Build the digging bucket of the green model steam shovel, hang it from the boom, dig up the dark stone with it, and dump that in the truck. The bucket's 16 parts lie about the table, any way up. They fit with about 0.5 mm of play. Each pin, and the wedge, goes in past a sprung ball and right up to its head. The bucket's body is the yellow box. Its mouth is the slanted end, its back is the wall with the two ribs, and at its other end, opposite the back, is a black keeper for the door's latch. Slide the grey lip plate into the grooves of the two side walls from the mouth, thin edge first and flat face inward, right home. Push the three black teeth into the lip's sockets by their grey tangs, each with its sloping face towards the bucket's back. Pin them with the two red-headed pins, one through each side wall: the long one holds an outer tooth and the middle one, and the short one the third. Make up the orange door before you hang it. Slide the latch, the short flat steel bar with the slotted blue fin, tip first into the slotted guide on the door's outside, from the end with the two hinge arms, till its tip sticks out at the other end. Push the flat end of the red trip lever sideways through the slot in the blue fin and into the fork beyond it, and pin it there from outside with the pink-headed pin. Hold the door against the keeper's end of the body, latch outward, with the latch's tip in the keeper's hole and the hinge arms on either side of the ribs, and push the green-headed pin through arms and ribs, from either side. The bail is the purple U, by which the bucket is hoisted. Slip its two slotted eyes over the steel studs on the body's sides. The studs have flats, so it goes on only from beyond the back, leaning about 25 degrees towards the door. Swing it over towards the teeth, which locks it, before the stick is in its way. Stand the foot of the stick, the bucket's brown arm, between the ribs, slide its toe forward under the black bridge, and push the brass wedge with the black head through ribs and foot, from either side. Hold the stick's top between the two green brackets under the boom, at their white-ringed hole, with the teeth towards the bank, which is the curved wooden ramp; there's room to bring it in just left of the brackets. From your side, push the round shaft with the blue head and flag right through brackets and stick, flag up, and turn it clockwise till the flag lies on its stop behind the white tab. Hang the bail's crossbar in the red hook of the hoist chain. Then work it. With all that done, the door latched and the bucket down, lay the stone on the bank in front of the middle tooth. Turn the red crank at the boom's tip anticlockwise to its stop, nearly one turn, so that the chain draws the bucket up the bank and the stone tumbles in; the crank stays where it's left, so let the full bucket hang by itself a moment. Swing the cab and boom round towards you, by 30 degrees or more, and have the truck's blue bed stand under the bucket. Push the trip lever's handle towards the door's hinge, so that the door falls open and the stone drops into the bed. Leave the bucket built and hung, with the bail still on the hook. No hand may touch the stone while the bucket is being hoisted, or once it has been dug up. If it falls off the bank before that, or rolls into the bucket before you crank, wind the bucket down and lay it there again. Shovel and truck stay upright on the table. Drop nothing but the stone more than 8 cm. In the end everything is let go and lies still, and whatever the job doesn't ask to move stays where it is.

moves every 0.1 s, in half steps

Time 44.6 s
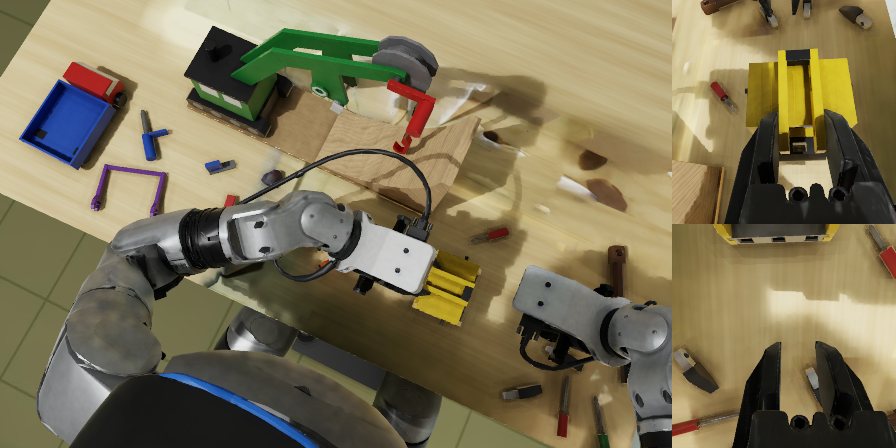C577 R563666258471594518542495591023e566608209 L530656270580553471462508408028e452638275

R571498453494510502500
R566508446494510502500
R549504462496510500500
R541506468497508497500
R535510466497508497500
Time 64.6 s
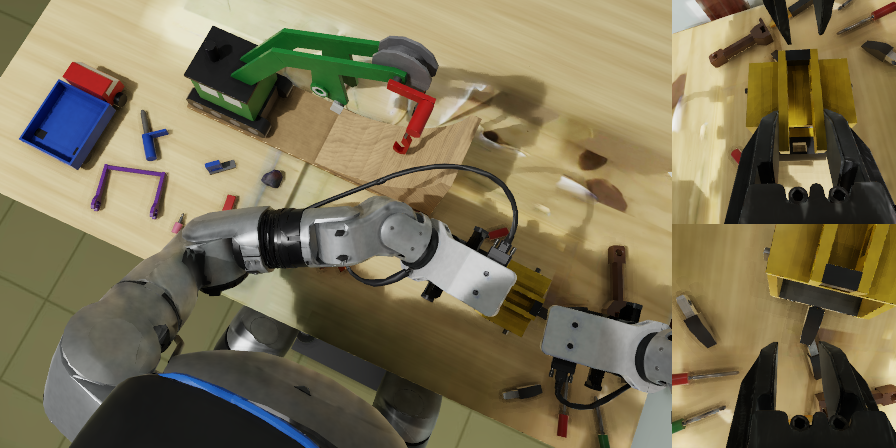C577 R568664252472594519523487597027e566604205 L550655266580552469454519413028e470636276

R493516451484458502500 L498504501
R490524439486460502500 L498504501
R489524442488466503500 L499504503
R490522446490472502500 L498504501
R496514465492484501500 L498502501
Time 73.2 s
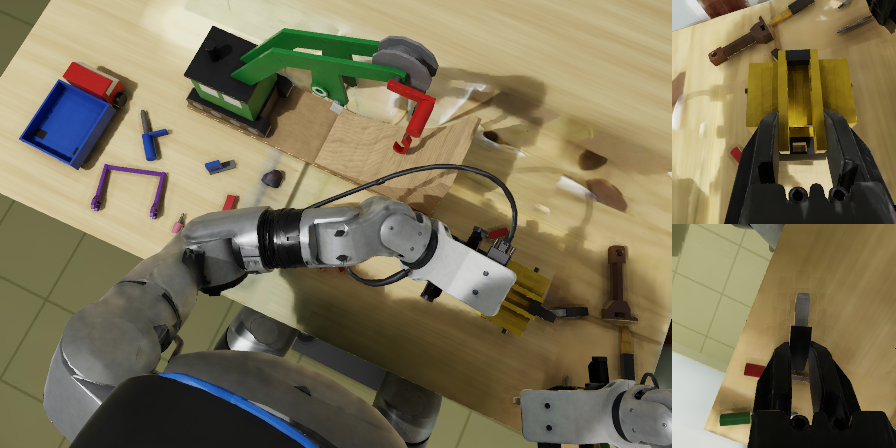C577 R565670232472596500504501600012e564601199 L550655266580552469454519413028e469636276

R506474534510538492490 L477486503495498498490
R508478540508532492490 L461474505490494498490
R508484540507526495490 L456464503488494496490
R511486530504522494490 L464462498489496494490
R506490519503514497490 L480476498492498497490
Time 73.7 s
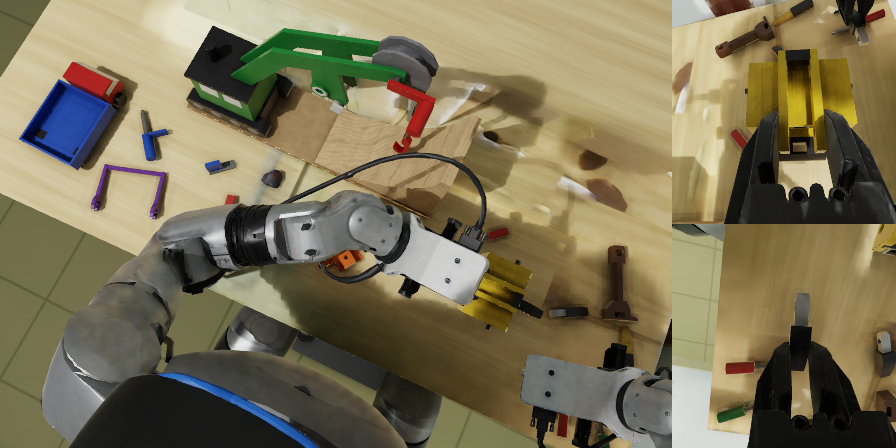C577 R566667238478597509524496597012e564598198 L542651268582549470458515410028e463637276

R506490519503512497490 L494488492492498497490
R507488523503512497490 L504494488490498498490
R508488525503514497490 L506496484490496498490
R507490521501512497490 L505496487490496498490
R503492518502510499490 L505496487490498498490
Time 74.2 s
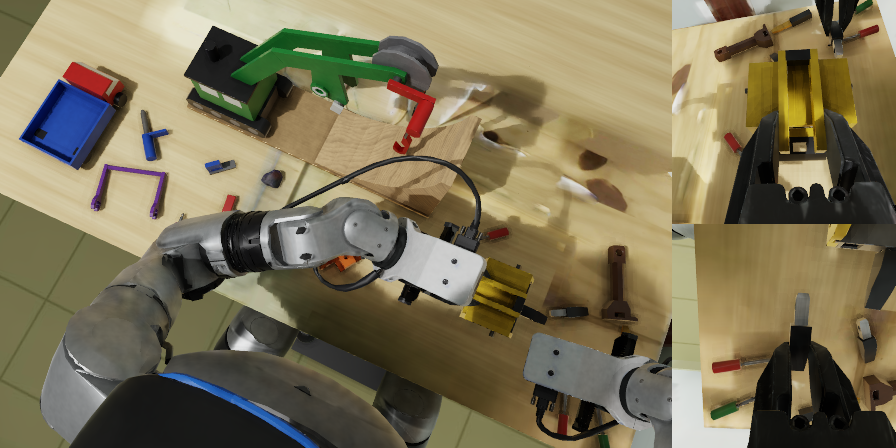C577 R568665242483598512532494595012e565598199 L543650266583546470461510408028e463638275

R504492520502510499490 L504498490490498498490
R503492518502510499490 L506498489493498499490
R502492516502510499490 L504500490493498499490
R500494511502506499490 L503500492
R499494507 L500500494
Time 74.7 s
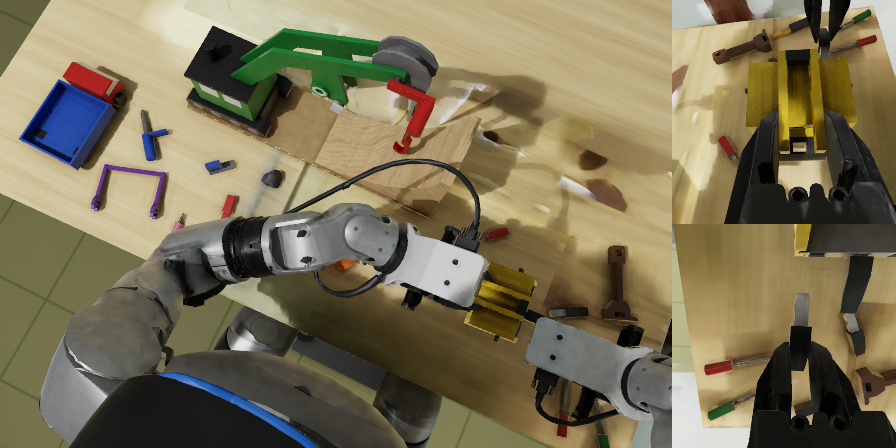C577 R569664244485598514537493592012e565598200 L543649265585544470463507407028e463639273

R498496505 L500498496
R498496505 L500500496
R500496504 L500500494
R500496504 L500500494
R500496504 L500500494
R500496504 L500500496
R500496504 L500500494
R500496504 L500500496
R499498503 L500500496
R499498503 L500500496
R499498503 L500500496
L500500496
hold
R499498503
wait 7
R494502507501498502490
R489504511
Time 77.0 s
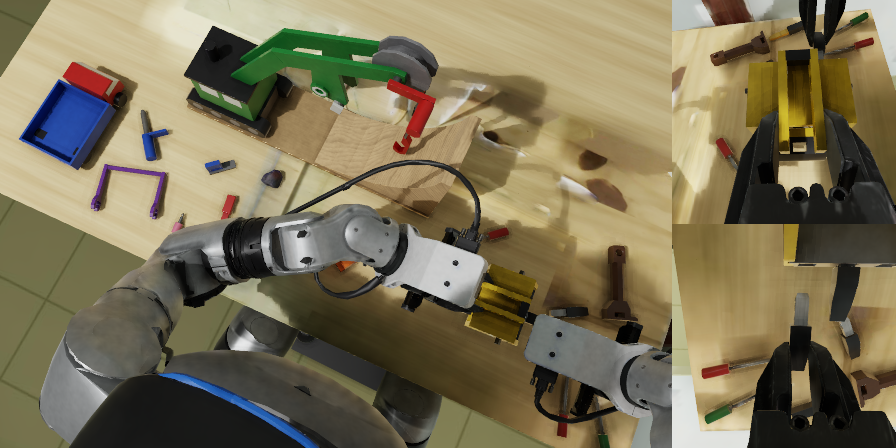C577 R568664246483597515537492592012e565599200 L543649264585544469463507407028e463639273

R489504511499498503490
R492506506
R489506505
R490506502
R488504503
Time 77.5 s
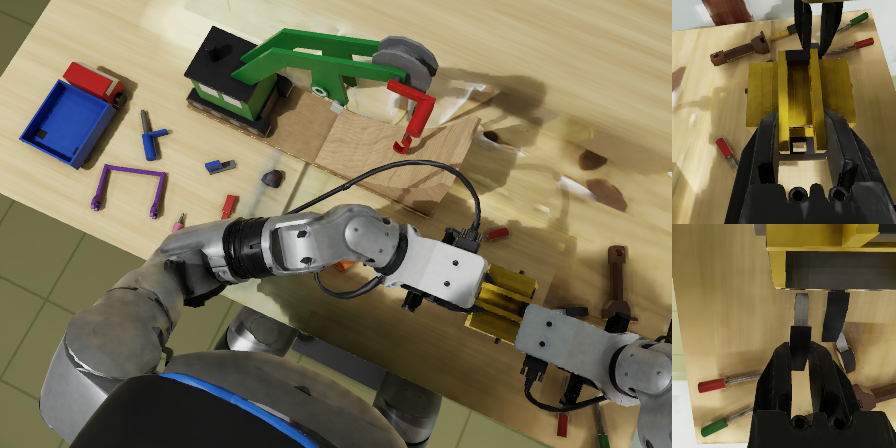C577 R565665248482597515537493593012e565601202 L543649264585544469463507407028e463639273

R494504500
R497502499
hold
hold
R501502497500496500490
R505500496501496502490
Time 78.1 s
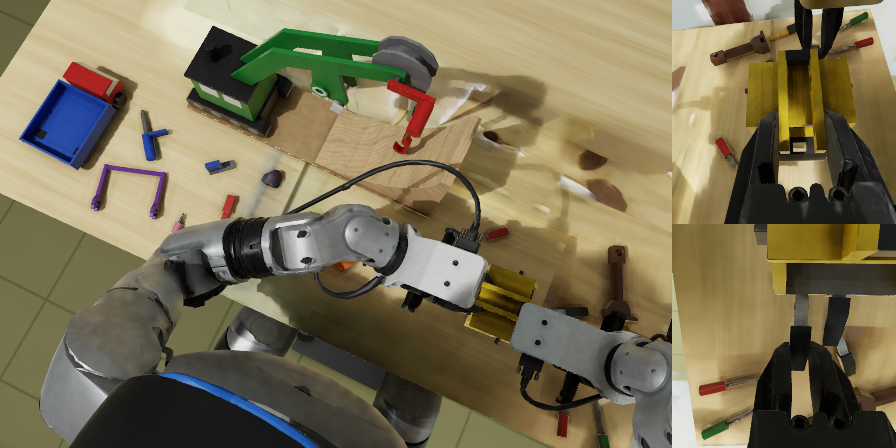C577 R565665248482597515537493593012e565601202 L543649264584544469463507407028e463639273

R503500497
R501500497
R497500499
R496502500
R493502503
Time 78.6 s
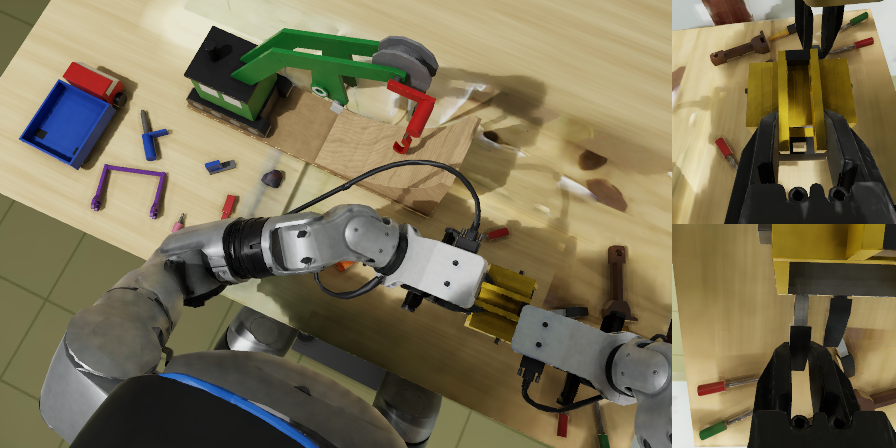C577 R564665248481597515536493593012e565601202 L543649264584544469463507407028e463639273

R489502505
R487504505
R485504506
R489504505
R488504507500498500490
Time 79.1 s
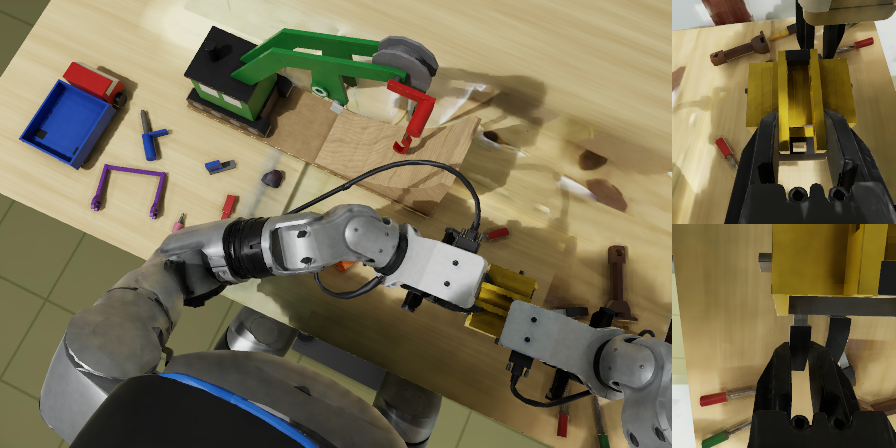C577 R561665249480597514536494593012e565602202 L543649264584544469463507407028e463639273

R488504507
R489504505
R491506504501498502490
R488508507
R488508507502496504490
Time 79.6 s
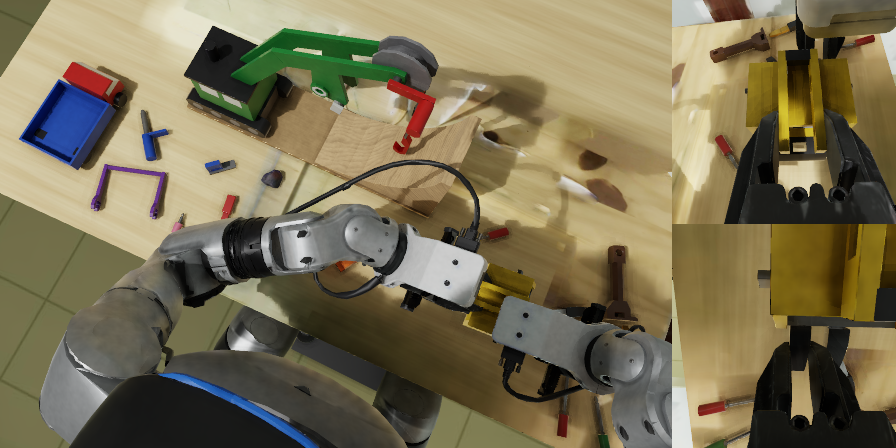C577 R560666250479597514536494593012e565604203 L543650265584545470463506407028e463639273

R492504506 L502496499
R493502505 L503494497
R493500503 L503494497
R493500503 L503494497
R496498500502498499490 L503494497
R501494497501500497490 L503494497
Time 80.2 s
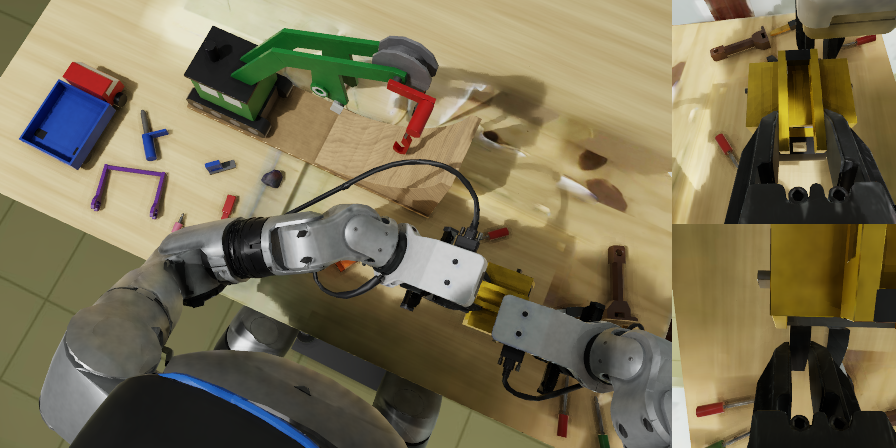C577 R560666250480597514535494593012e565604203 L543650265584545470463506407028e463639273

R503494497 L503494497
hold
hold
hold
hold
R503482497500500500514
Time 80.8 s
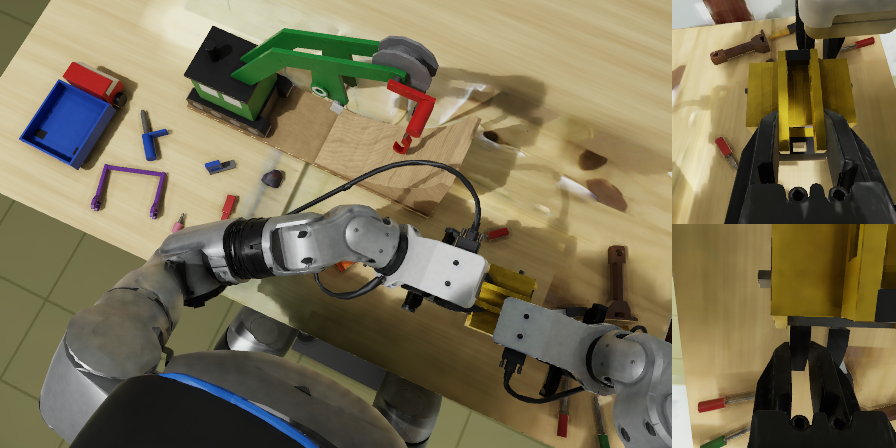C577 R560666250480597514536493593013e566603203 L543649264585544469463507407028e463639273

R508462494500500500508
R523460499498494496505
R534470503497486493500 L498508505
R544498512493480488500 L473508524499496509490
R551518513490476482500 L451508542501496513490
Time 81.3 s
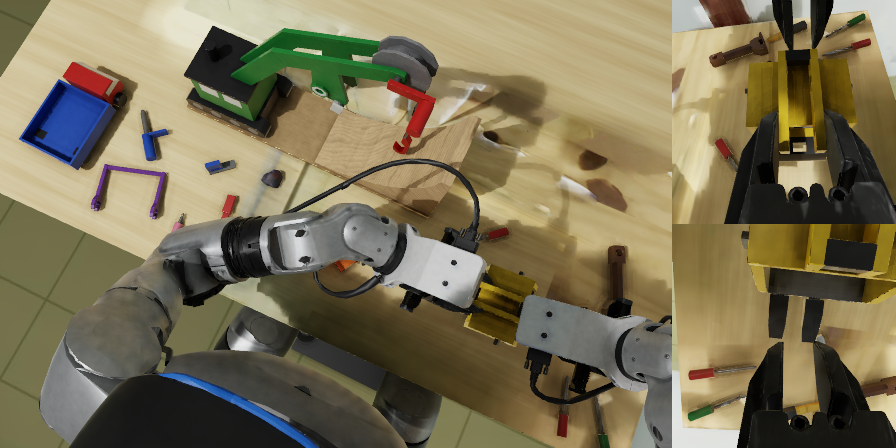C577 R566660252483598513527492596020e566601205 L541649265584545469462506408028e462639274

R548532510488476481500 L440504553500496515490
R552534506487476479500 L442510548499498513490
R551532507488478481500 L449518543499498513490
R546528507489480483500 L454520541500498511490
R538522502489484485500 L466516532499498507490
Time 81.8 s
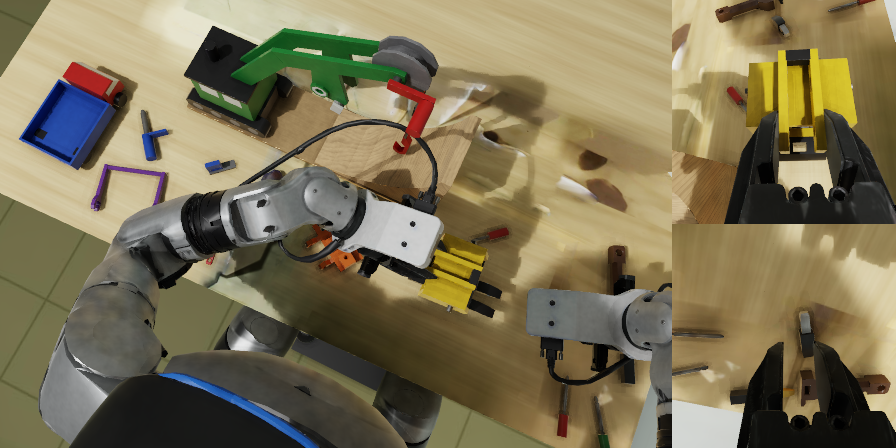C577 R575666256492600505510496599020e566607213 L530651274580552470462504408028e454636278

R533520501492486486500 L479512522498496505490
R529518503493486488500 L490508513
R528514504494488490500 L495506509
R524512505494490492500 L495506509
R521510504496492491500 L495506509
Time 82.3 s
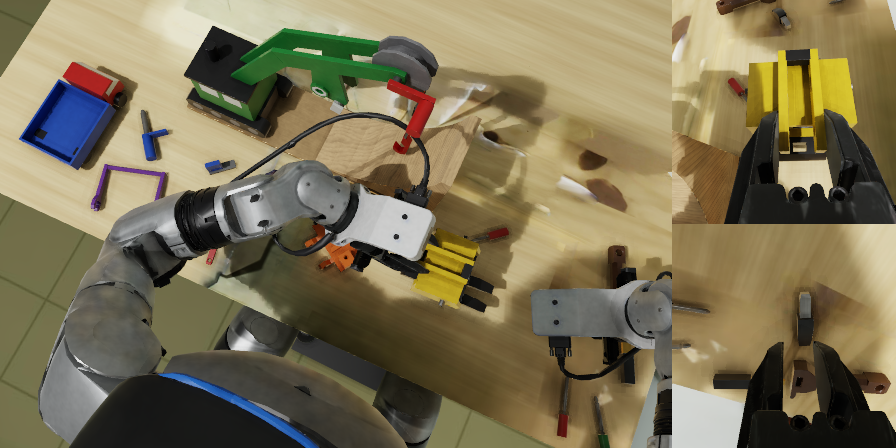C577 R580669257498600500501500600020e566609218 L529652275579553470462503407028e452636278

R519510505497492493500 L495506509
R519508503496492491500 L495506509
R519508505497492493500 L496506506
R514504503497494493500 L497504503
R509502501497496497500 L497504503
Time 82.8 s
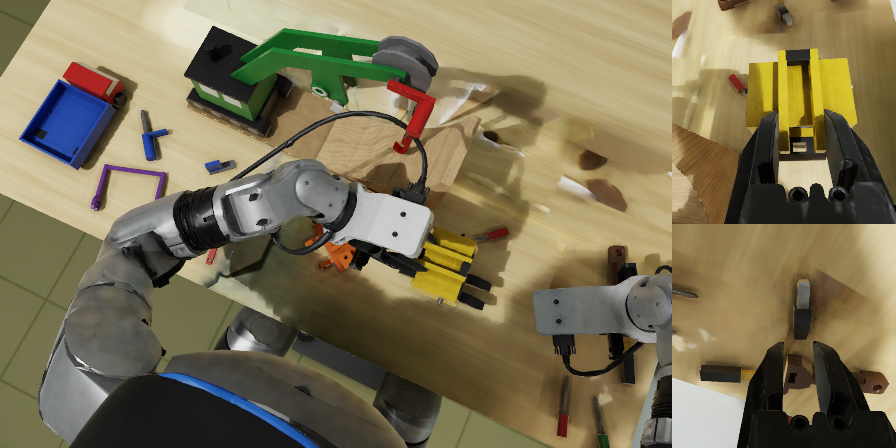C577 R583671258501600499496501600020e566610221 L529652276579553470463503407028e452636278

R506500500
R504498500
R504498500
R504498500
R504498500
R504498500
R504498500
R504498500
R504498500
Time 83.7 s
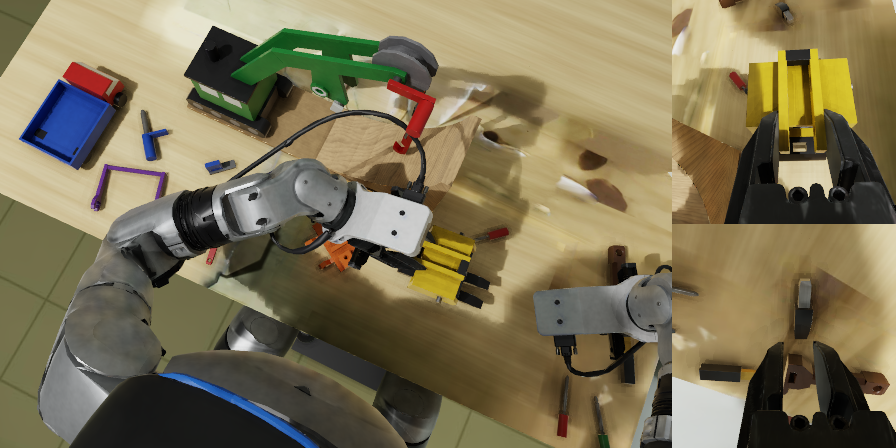C577 R583671258501600499495501600020e565610221 L528653276579553470464502407028e451636278

R504498500
hold
hold
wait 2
R500512504500500496509
R499522507502500495509
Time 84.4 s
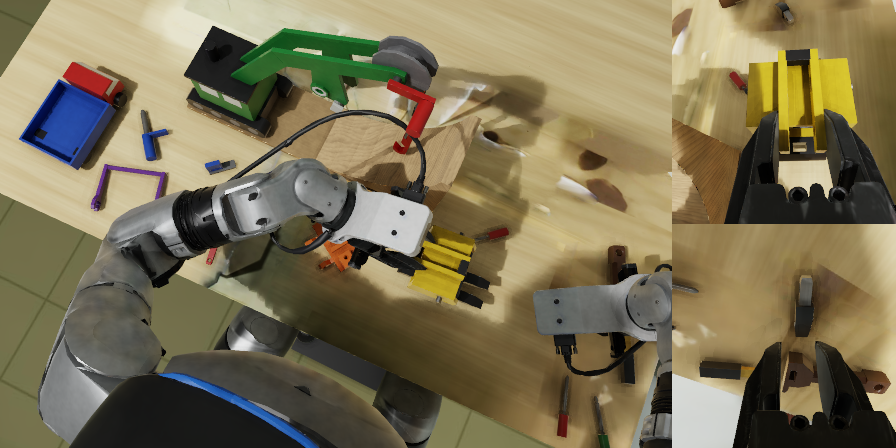C577 R583672258503600498495502600025e565610221 L528653276579553470464502407028e451636278

R499520507502500495506
R498520501
R499522498
R497524499
R500522496
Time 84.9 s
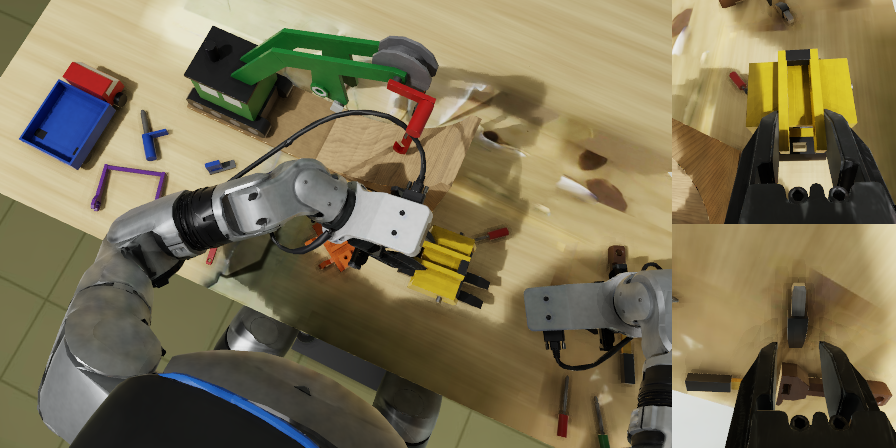C577 R583676259505600499495501600028e565612223 L528653276579553470464502407028e451636278

R498520496
R498520496
R498518496
R500512496
R498506496
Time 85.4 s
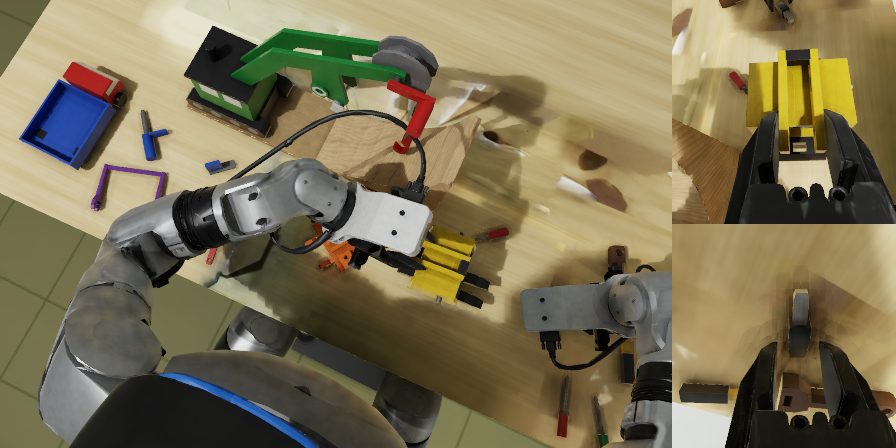C577 R584678259505600499496501600028e564614224 L528653276579553470464502407028e451636278

R498504496
R497504497
R497504497
R497504497
R497504499
R497504499
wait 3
R499502498499500503477
R499500498498500501477
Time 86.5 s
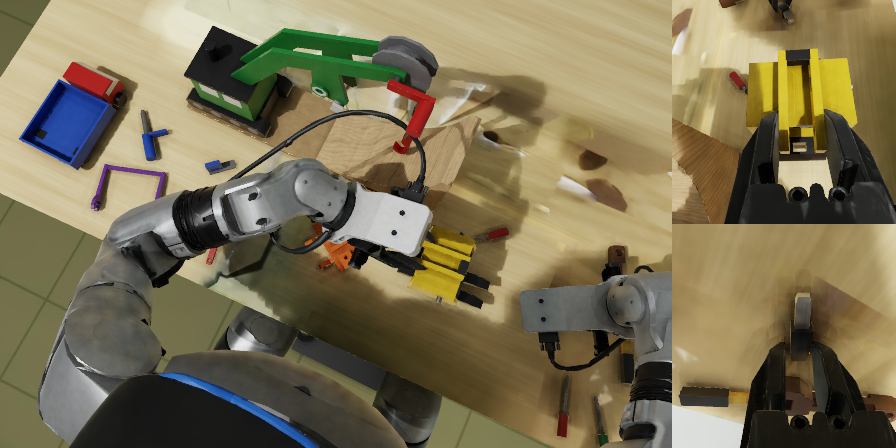C577 R583679258505600499495502600015e564614224 L528653276579553470464502407028e451636278

R499500498500500500488
R500498500500500500494
R500498500500500500494
R502500499500500500494
hold
hold
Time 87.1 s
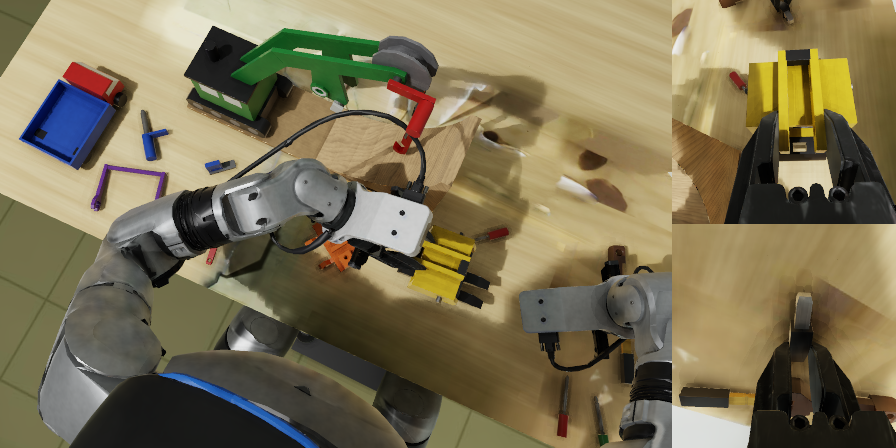C577 R583679258505600499495502600012e564614223 L528653276579553470464502407028e451636278

hold
hold
R497474497500504500490
R495452493500510500490
R485456485501524502490
R476476480503536503490
